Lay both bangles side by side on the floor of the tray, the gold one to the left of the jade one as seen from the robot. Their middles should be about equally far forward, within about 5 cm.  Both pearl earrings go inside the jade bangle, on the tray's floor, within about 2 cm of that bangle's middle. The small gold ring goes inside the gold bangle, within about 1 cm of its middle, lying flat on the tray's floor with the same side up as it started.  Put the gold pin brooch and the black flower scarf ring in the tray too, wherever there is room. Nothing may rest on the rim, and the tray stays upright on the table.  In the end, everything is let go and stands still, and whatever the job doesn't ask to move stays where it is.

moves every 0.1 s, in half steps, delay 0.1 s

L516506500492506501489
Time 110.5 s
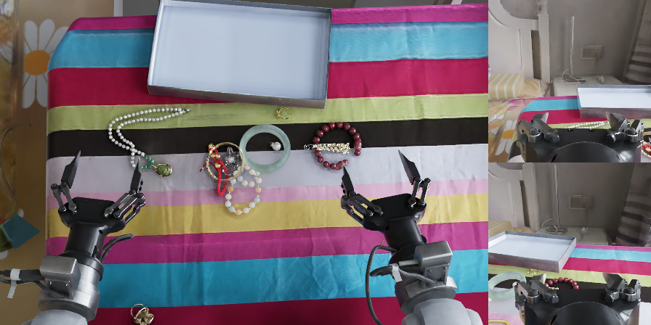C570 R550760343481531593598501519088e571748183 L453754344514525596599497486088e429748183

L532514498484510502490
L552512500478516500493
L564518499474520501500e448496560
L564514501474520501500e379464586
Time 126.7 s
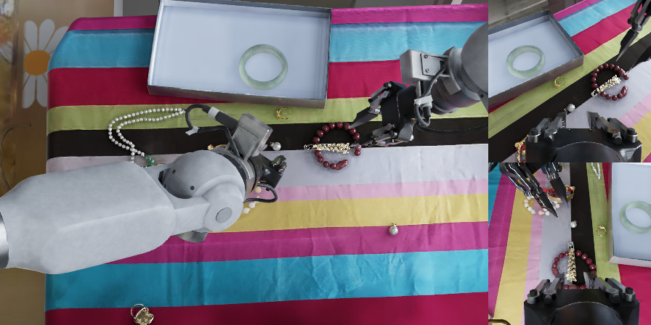C570 R543771353449586499498500600029e610697268 L516772349537582544577500436030e416664285

R486526500 L490510515502532500500
R484524500 L489512513500532502500
R482526498 L489512511500534502500
R486524498 L490508515502534502500
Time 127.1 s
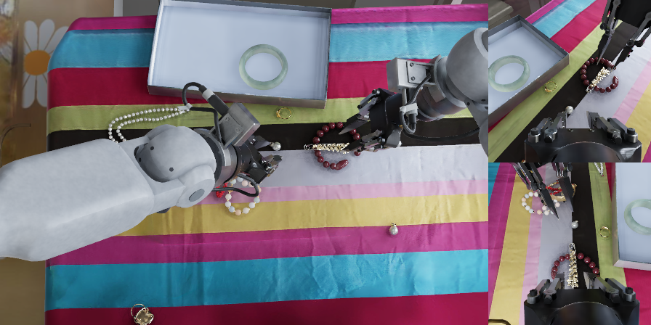C570 R540776353450587499498500600029e609697269 L516773350548581533557500418030e415662284

R488522499e495496507 L491510513500534502500
R490518499e497492506 L496518517500522502500
R492514501 L499526524502508502500
R492510501 L508534515
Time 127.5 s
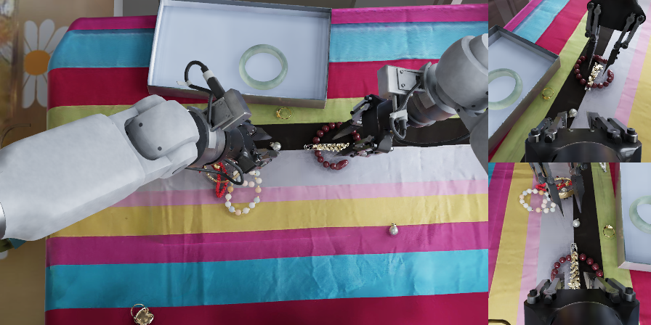C570 R538780352450587499498500600029e608697270 L516776353553581526543501410030e419662286

R492510501 L511536511
R496508498 L509526507
R496506498 L504518504
R496504500498502500471 L498508502498500502469
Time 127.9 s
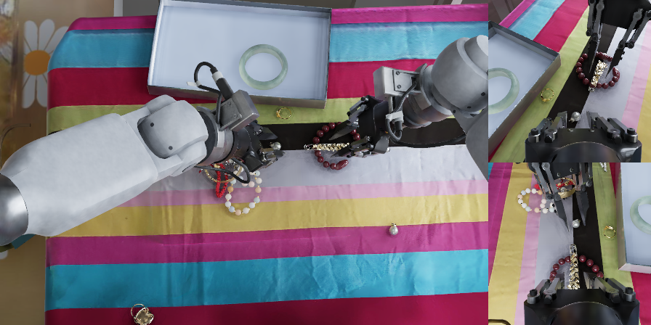C570 R538781352450587499498500600029e607698271 L519781355552581525543501410030e422666288

R498504500498502500471 L496504500498500502469
R498502498500500500483 L496502500500500500481e496508498
R498500498500500500490 L496502500500500500489e494508499
R498500498500500500490 L498502500500500500489
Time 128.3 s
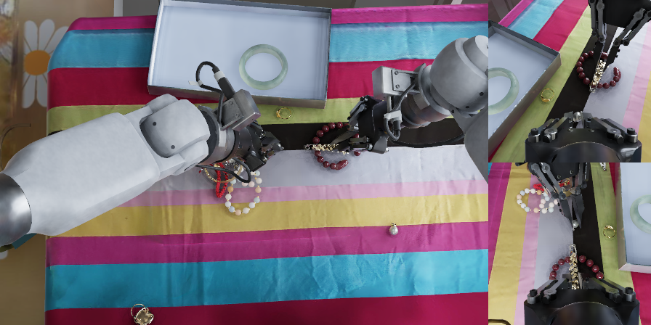C570 R537781352450587499498501600011e607698271 L519781355552582525542501409012e423666288

R500502500500500500490 L498500500500500500489
R500494500 L498494500
R500488500 L498488500
R500470500e510476503 L500470500
R500456502e514468502 L500456500
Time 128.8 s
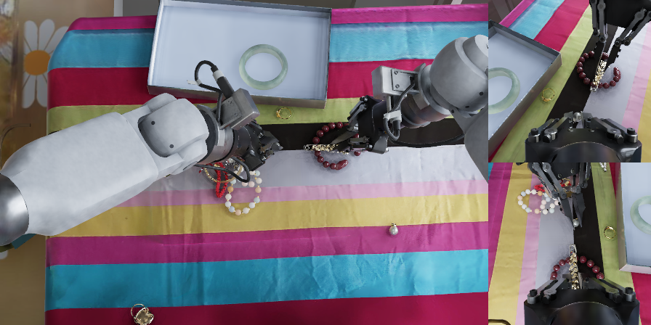C570 R537780352450587498498501600011e608697271 L518780354552582525543501409012e422665287

R500438504 L502436502
R498428500 L502426502
R498452502 L504450502
R496480502 L502480502
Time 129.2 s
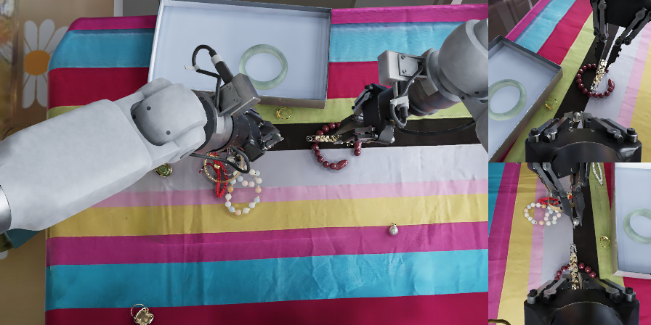C570 R538768352450587498498501600011e610691271 L518768355552582525543501410012e420659286

hold
hold
hold
hold
hold
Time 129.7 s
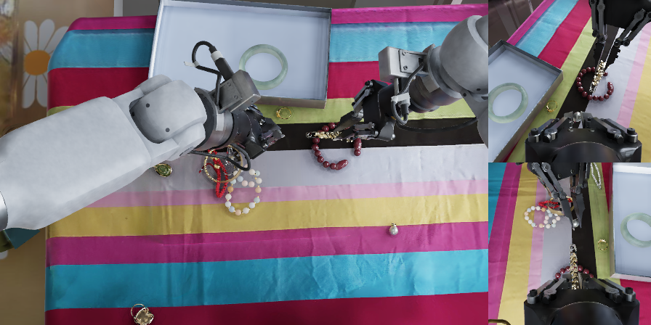C570 R537767352450587499498500600011e611690271 L518767355552582525543501410012e419659286

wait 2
L498500516500492500490
L496500537500482500490
L494500559500474500490
L493500567500470500490
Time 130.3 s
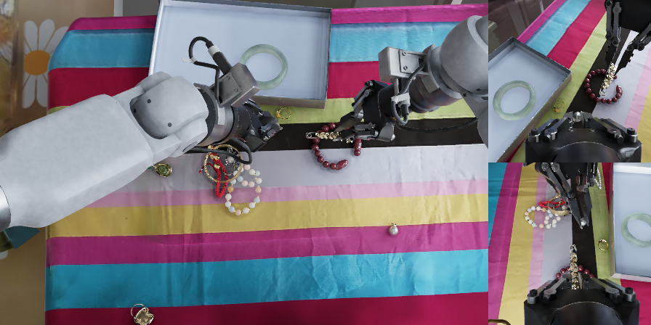C570 R537767352450587498498501600011e611690271 L518767360550582529550500414012e420660286

L492498573500468500490
Re502484504 L492498573500468500490
Re504482504 L492498575502468500490
R504500504 L490498574502468500490e542510513
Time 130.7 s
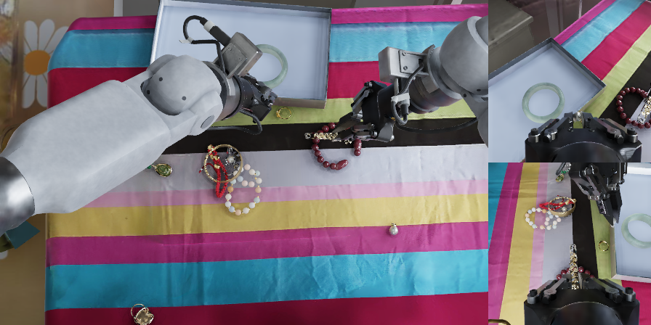C570 R537767352450587498498501600011e611689271 L516767376540582541571500429012e427664289

L490510572500470500490e548516515
L488520574502472502490
L487524564500474502490
L493540543500484502490
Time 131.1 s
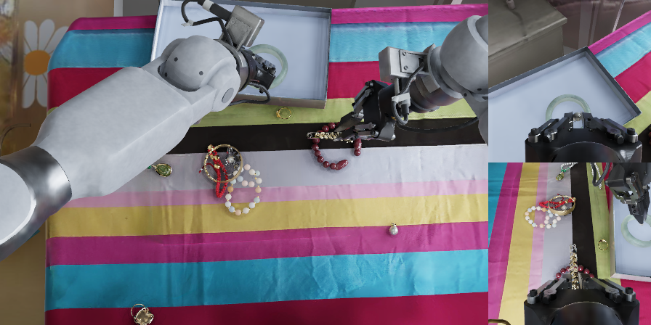C570 R537767352450587498498501600011e611688271 L514770388532582547582500443012e434668291

L494558533502490500490
Re502482504 L494552517
Re502482504 L493534507
R506502499 L497518506
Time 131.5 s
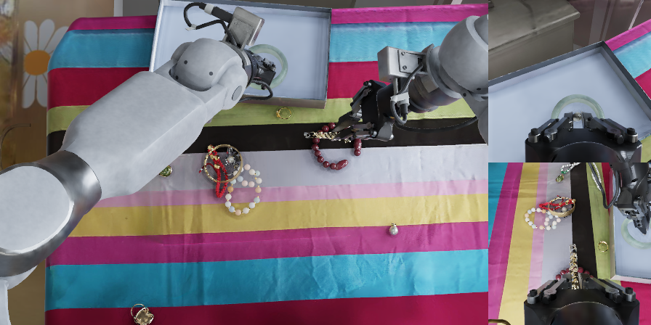C570 R537767352450586498498501600011e611687272 L513779393530582549586500449012e441676292

L498512502500500502514
L500506500500500502512
R494498517500506502490 L500500502500500500509
R490498533500514502490
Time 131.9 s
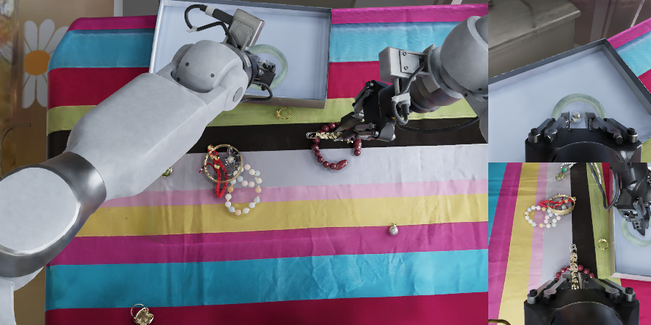C570 R537767353450587499500501600011e610687273 L513780393529582550586500449023e442677292

R485498550500522500490 L498486502
R481496561500526500490 L498472500
R481494562500524500490 L496446500
R483494560500524500490 L498430498
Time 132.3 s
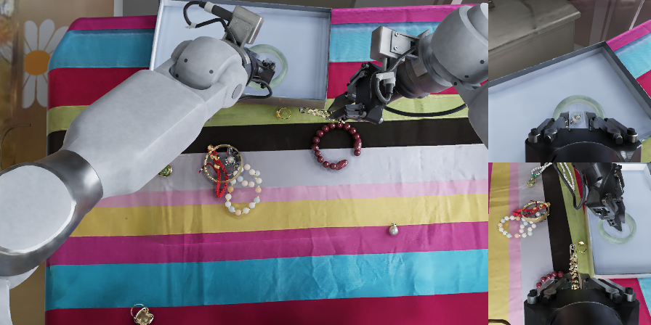C570 R534767365451587507516501599011e606687276 L513776393529582549586500449023e440674292

R488496542500518502490 L502442500
R487496544500518502490 L494466479502500500532
R486498558500524500490 L481480456500500500532
R479498563500526500490 L478488444500500500522
